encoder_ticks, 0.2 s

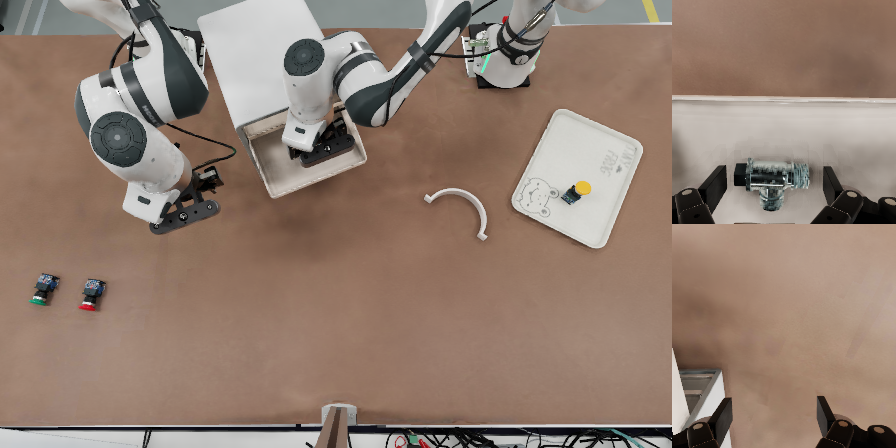R joints 17 14 7 -101 -1 103 3, 519 -297 258, -20 -8 -98, 38 -92 0, 74. L joints -43 31 -17 -93 8 121 -85, 367 -40 165, -5 0 -100, 39 -92 -1, 82. Camera 867 25 1045, -33 -2 -94, 0 100 -3
2240,2203,2130,897,2034,3219,2079,74,1559,2402,1851,986,2141,3426,1086,82

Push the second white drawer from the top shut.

2240,2203,2130,897,2034,3219,2079,74,1598,2392,1839,1023,2086,3368,1143,81
